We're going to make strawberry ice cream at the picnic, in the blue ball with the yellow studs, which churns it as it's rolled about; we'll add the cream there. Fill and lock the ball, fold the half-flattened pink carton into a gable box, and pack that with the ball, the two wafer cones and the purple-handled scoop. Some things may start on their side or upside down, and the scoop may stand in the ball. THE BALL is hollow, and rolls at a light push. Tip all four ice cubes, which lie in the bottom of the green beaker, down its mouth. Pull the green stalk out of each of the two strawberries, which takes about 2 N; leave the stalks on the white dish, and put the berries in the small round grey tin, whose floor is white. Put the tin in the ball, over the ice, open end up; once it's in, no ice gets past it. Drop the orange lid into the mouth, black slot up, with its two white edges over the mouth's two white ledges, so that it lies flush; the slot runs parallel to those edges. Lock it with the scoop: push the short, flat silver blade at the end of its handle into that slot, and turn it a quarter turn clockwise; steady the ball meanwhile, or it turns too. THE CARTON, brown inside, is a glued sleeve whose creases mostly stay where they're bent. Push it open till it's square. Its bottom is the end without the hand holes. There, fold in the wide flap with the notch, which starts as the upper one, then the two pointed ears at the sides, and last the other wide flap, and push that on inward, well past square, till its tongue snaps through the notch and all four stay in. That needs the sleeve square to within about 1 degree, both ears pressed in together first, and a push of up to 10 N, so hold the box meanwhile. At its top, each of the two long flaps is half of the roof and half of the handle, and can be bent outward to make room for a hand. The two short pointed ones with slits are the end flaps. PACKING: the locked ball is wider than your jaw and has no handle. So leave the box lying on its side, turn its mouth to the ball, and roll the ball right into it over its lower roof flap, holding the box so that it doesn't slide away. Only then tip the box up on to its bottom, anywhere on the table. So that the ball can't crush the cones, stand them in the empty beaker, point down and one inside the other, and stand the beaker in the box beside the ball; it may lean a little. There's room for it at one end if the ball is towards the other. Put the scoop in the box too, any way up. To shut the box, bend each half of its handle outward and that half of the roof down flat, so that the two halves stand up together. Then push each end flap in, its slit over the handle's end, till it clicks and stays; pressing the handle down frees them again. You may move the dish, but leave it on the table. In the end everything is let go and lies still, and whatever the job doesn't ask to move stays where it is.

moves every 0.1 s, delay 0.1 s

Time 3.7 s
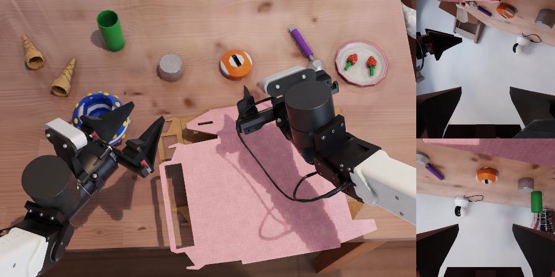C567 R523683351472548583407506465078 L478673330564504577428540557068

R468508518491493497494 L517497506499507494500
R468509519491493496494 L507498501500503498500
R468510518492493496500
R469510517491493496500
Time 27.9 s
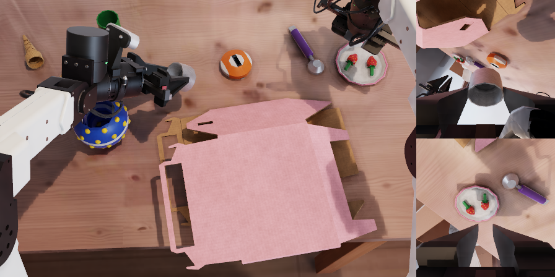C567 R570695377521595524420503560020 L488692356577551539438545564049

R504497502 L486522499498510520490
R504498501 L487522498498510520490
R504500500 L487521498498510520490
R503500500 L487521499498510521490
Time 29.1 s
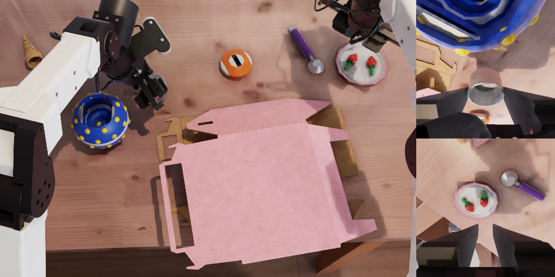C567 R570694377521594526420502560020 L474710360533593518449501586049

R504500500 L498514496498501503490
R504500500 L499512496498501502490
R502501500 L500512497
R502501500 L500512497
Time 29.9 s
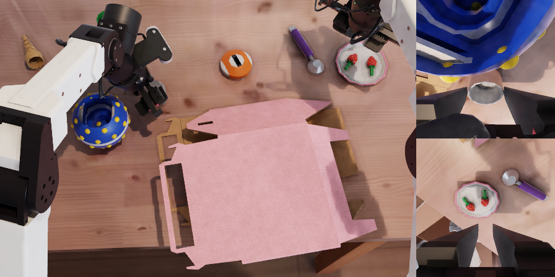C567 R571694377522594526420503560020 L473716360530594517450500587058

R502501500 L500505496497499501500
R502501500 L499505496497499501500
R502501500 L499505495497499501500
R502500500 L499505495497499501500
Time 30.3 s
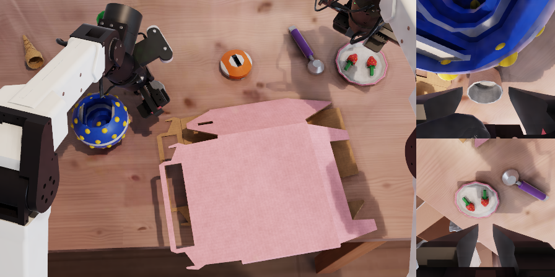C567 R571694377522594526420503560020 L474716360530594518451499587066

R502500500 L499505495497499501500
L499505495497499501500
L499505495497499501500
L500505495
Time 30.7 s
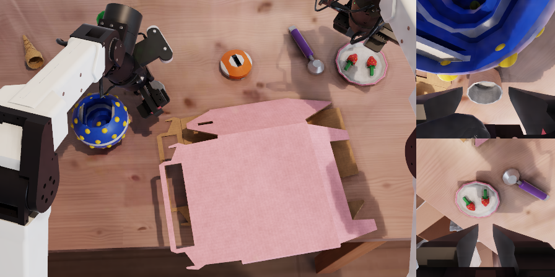C567 R571694378523594526420503560020 L473716360530594517450500587066

L500503497
L500502498
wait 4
R501502501 L497487498
R501503502 L494474496
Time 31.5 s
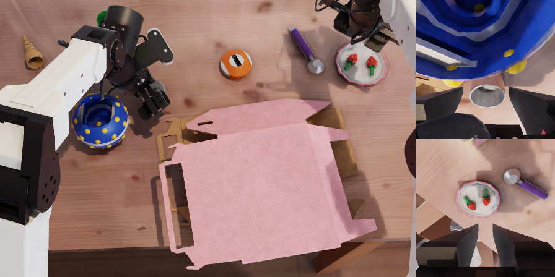C567 R571694377523594526420504560020 L473717359529594516450501587066

R501502502 L492463500501500498500
R501501501 L492459505502500495500
L495464513502501490500
L497468520502502486500
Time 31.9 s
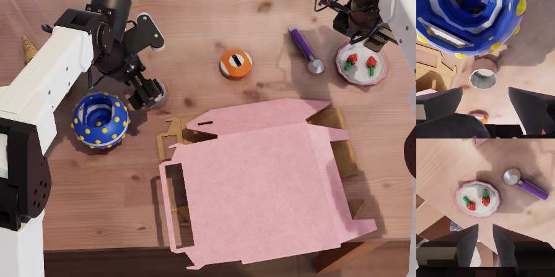C567 R571695378523594525420504560020 L471705360532593517449502586066

L499476519502502487500
L498480520502502486505
L499479524504503483505
L498483519504502486500
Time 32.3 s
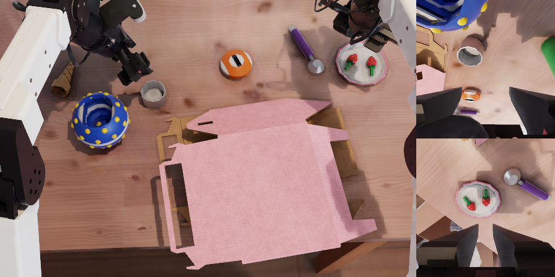C567 R571695378524594525420504560020 L469695369547586521450506587069

L494490519504503486500
L493493524506504483500
L486496527509504481500
L481495527511503481500
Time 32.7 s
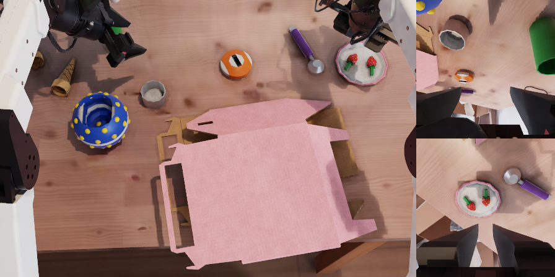C567 R571695378524594525420504560020 L466693377563574524454510588070

L480493526512504481505
L479493525513504481505
L478501521513504482500
L480506518512504484500
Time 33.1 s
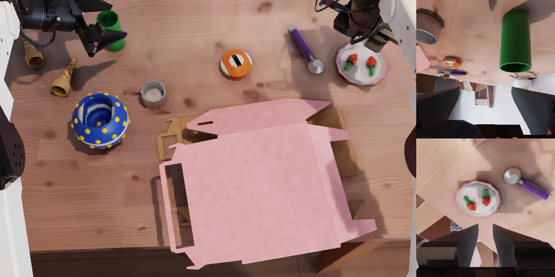C567 R571695378524594525420504560020 L457692386578555532457508590074

L488505512509504490500
L493507506506503493500
L496508504505502495500
L495511503505502495500
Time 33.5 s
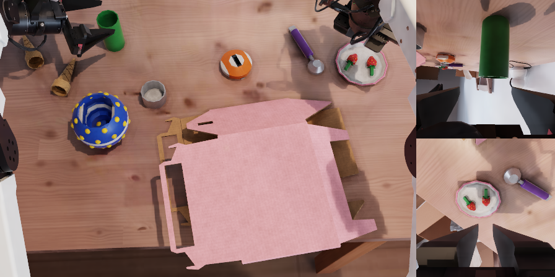C567 R571695378524594525420504560020 L452696390584542534461505592074

L494511503504501496500
L495507502504501497500
L496505502503501497500
L497505502502501497500
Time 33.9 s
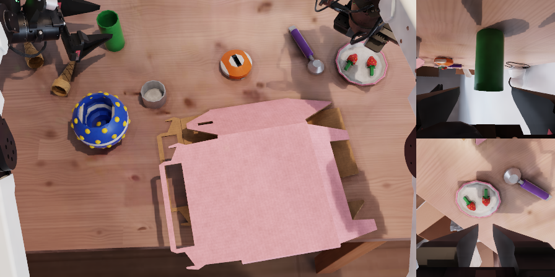C567 R571695378524594525420504560020 L450700391585538535461503592074

L497506501502501498500
L497505501503501498500
L497503501503501498500
L498502501502501498500
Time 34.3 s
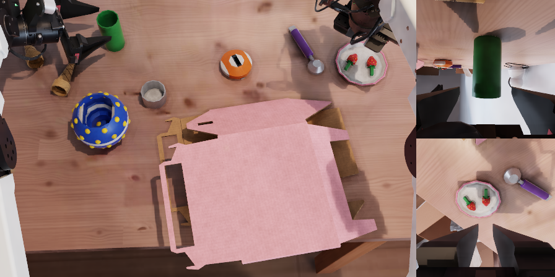C567 R571695378524594525420504560020 L449703392586536535461502592074

hold
hold
L499497500
L500498500
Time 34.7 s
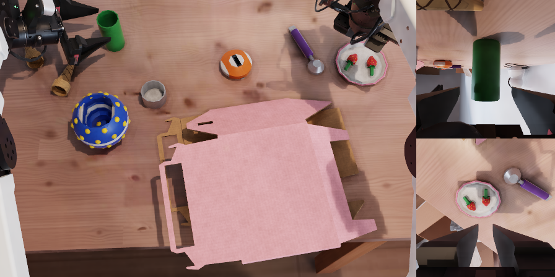C567 R571695378524594525420504560020 L449704392587535535462502592074

hold
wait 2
L500514501
L501526502
L501525501
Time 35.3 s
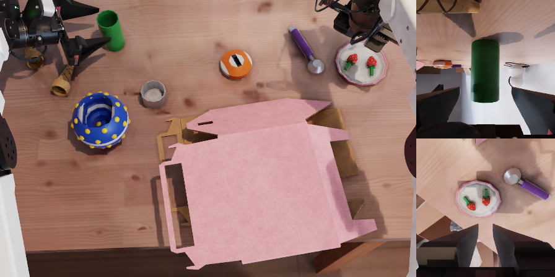C567 R571695378524594525420504560020 L449706392587534535462501593074

L508515504
L514506507
L514505506
L510505505
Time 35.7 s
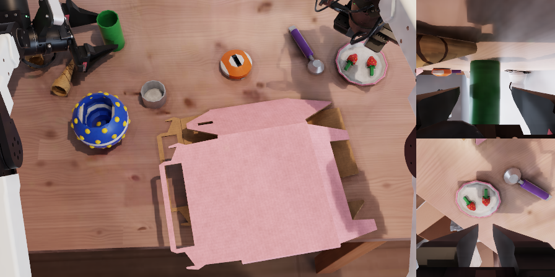C567 R571695378524594525420504560020 L451711393587534535463501593074

L505504504
L503503503500499501460
L502502502500499501460
L501502501499499501469
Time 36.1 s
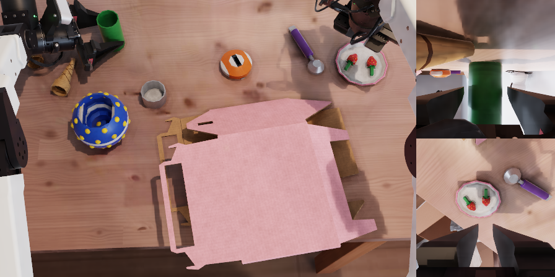C567 R571695378524594525420504560020 L454712394588533535463501593053

L500502501499499501487
L500502501499499501488
L500502501499499501488
L500492501
L500482501
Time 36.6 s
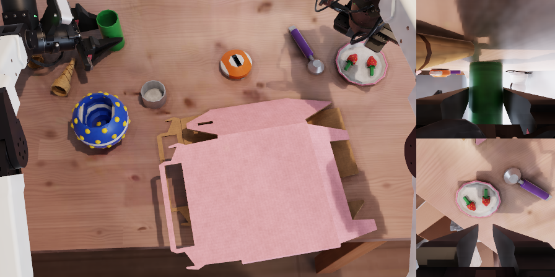C567 R571695378524594525420504560020 L454712394588533535463501593043

L500484501
L500488501
L500495500
L500497500
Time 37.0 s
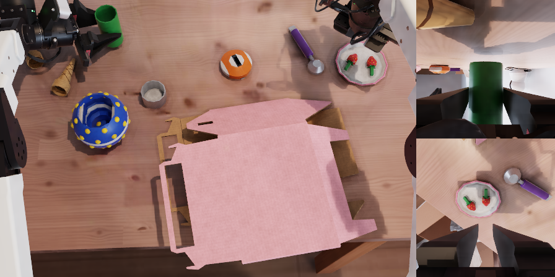C567 R571695378524594525420504560020 L454709394587534535462501593043

L500496501
L500496501
L500496501
L500496501
L500496501
L500496501
L500496501
L500497501
hold
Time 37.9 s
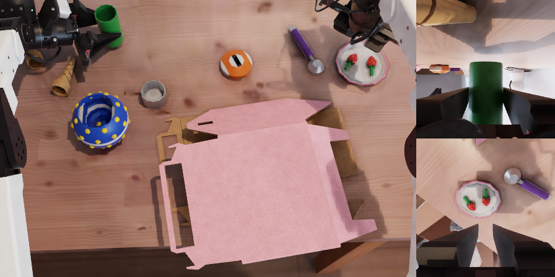C567 R571695378524594525420504560020 L454709394587534535462502593043

hold
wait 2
L496485488504502507490
L492471476509504513490
L489460470512506517490
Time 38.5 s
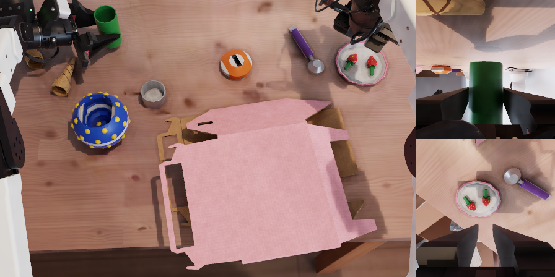C567 R571695378524594525420504560020 L454705392586538535463498593043

L486463470513506519490
L486479468511506519490
L486488467511506519490
L487497468511506519490
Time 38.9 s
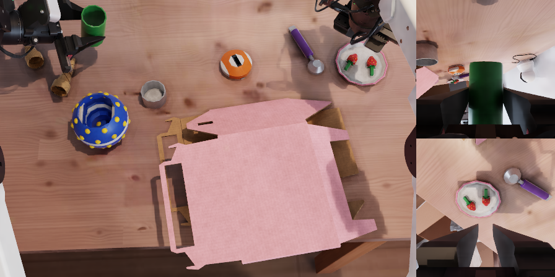C567 R571695378524594525420504560020 L450692380578552535473477593043

L486501469512506519490
L486503470512507519490
L486503472513506519490
L487502474512506518490
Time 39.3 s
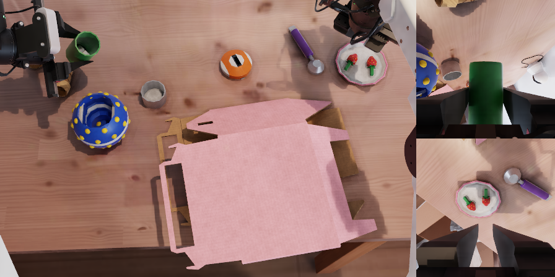C567 R571695378524594525420504560020 L445692368567565537488460591043

L488500478511505516490
L490500482509504513490
L492501486507503511490
L493501489507503509490
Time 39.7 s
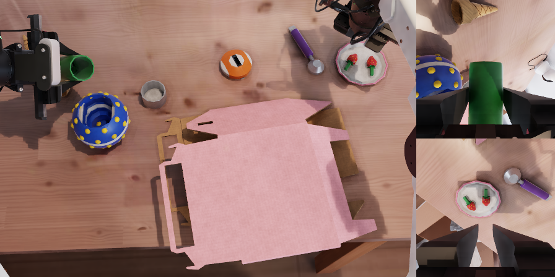C567 R571695378524594525420504560020 L442691359556572541501449586043

L495501491506503508490
L496500493505502507490
L496500494504502506490
L497501495503501504490
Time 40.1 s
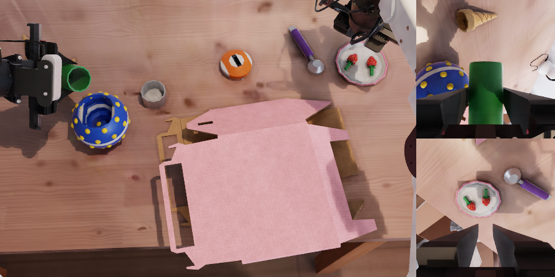C567 R571695378524594525420504560020 L440692355550575544509445583043

L498501496507501508490
L497501497511501514490
L497500501514501517490
L496500504515500518490
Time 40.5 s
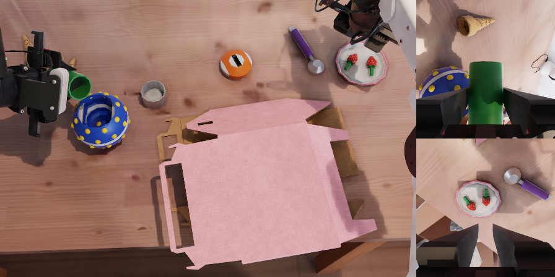C567 R571695378524594525420504560020 L439692353543576549516441579043

L497499504515500518490
L497497504516500518490
L498496504516500517490
L498496504516500518490
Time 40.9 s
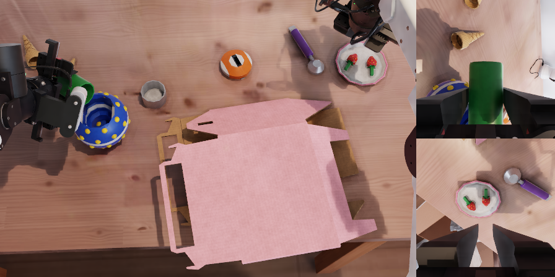C567 R571695378524594525420504560020 L439693353526575561531434568043

L498496504511500511490
L497496504505500505490
L498496503
L498498501
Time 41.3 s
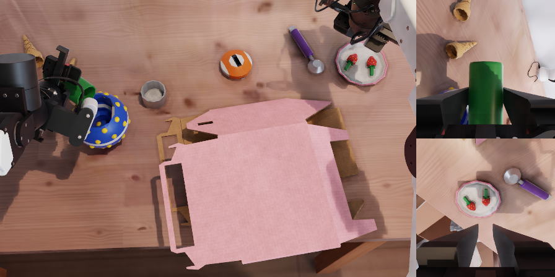C567 R571695378524594525420504560020 L439692354516570570542431559043

hold
hold
hold
hold
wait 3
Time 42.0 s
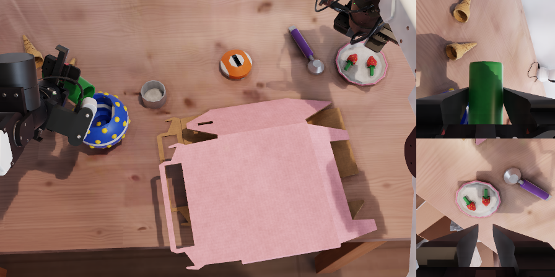C567 R571695378523594525420504560020 L438692354516570570542431559043

hold
L501497500506500506490
L501495500510500512490
L503493500512500514490
L502493501513500514490
L502493501512500513490
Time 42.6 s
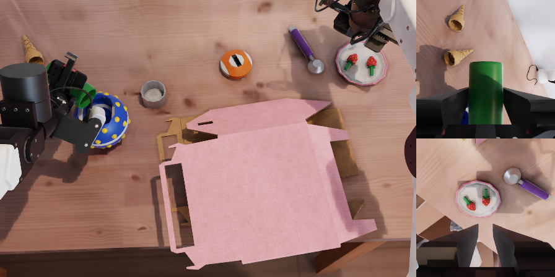C567 R571695378523594525420504560020 L439691353507563577552432552043

L502493501511500512490
L502492500510499512490
L502493500510499511490
L502493500510500511490
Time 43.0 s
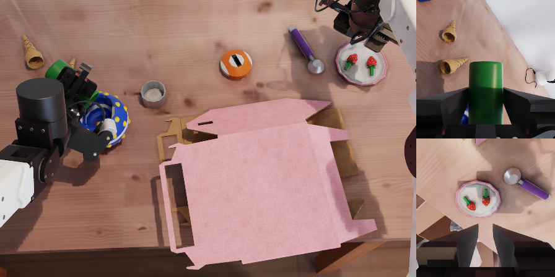C567 R571695378523594525420504560020 L440690353498554584562435543043

L502493500510500511490
L503493499510500512490
L503493499510500512490
L502494499510500512490
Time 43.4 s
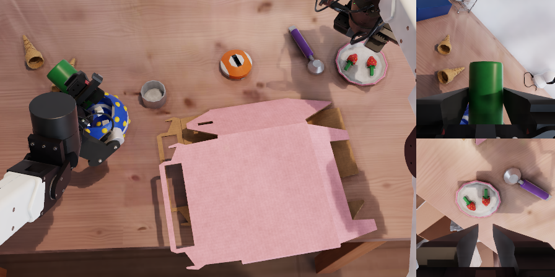C567 R571695378523594525420504560020 L441688352491544590571440536043

L502494499510499511490
L502495500507499507490
L501496501504499503490
L500498501
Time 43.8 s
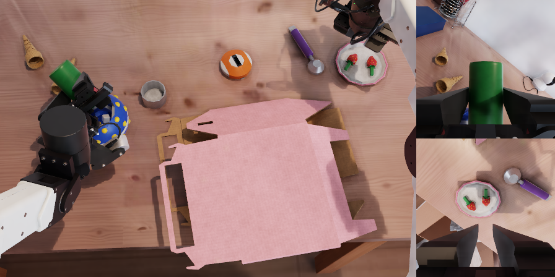C567 R571695378523594525420504560020 L442686352487534593578445531043

hold
hold
hold
hold
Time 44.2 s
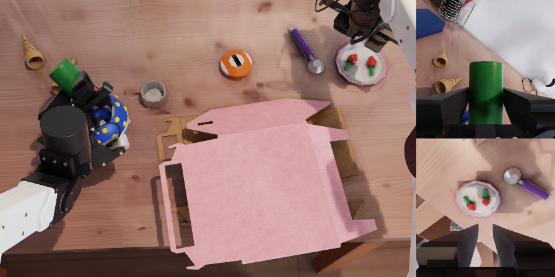C567 R571695378523594525420504560020 L442686352486533593578445531043

L498503501495500494490
L497505502490500488490
L497506502487501484490
L498508501485501482490
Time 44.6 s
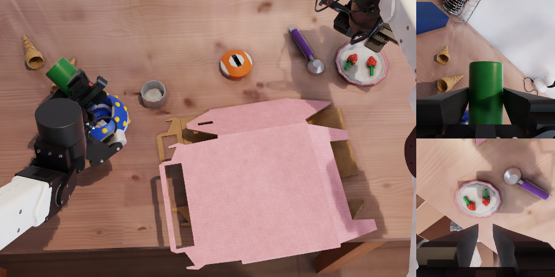C567 R571695378523594525420504560020 L440686353487538592575443534043

L498510500485501482490
L498510500485501482490
L499509499485501482490
L499509499485500481490
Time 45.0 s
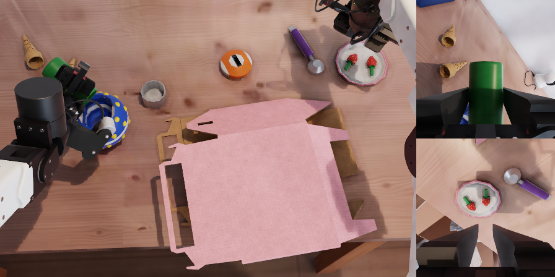C567 R571695378523594525420504560020 L439689354499555583560434545043

L500509498484500481490
L501508498484501482490
L502507498485501482490
L502506496485501481490
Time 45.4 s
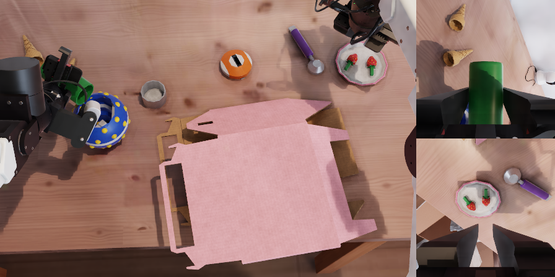C567 R571695378523594525420504560020 L438690355510566575546431555043

L503505495484501481490
L504503495484501481490
L505503495484501481490
L505503495484500481490
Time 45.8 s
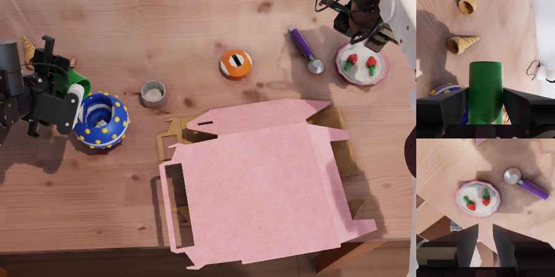C567 R571695378523594525420504560020 L438691355527574562530433567043

L506503497484500481490
L507502499484500480490
L509501502484500480490
L510501504485499480490
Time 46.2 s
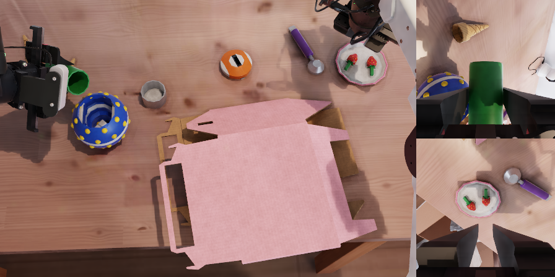C567 R571695378523594525420504560020 L438692356543575550515440578043

L511501505485499480490
L510500506484499479490
L510499507484499479490
L511499507484499479490
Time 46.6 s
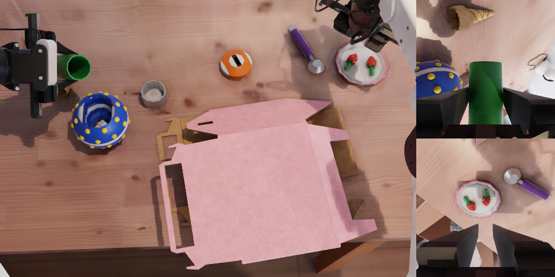C567 R571695378523594525420504560020 L441692361558571540502450587043

L511498507484499479490
L511498507484498479490
L510501507484498479490
L510504508484498479490
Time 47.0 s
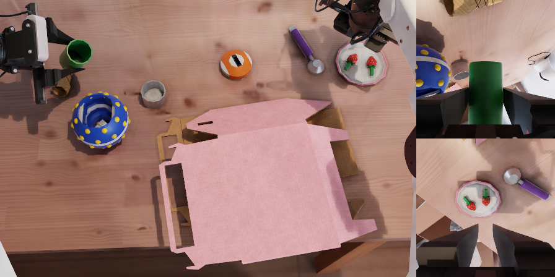C567 R571695378523594525420504560020 L443692366572562531490465593043

L510514508484499479490
L509522508484499479490
L509526507484498480490
L508522507486498482490
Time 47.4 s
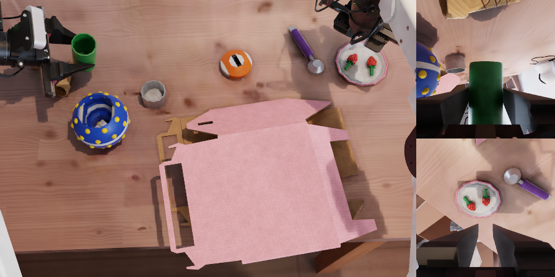C567 R571695378523594525420504560020 L446698371583550524484480597043

L506514505489499485490
L504512502492499489490
L503511500494499492490
L502510500495499493490
